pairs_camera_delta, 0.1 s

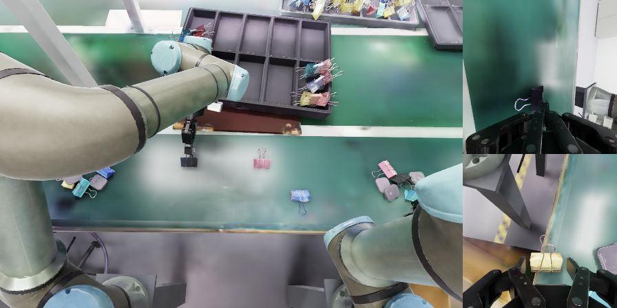R 517 210 734, -19 47 86, -24 -88 42, 70. L -134 -12 809, -14 92 36, -4 35 -93, 3. Camera 777, 0 -43 -90

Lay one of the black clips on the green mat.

R: position x=-1 y=+2 z=+3 rotation rx=-0.1 ry=+0.0 rz=-0.1 grip=-1 | L: position x=+0 y=+1 z=+2 rotation rx=+0.0 ry=+0.0 rz=+0.0 grip=-3
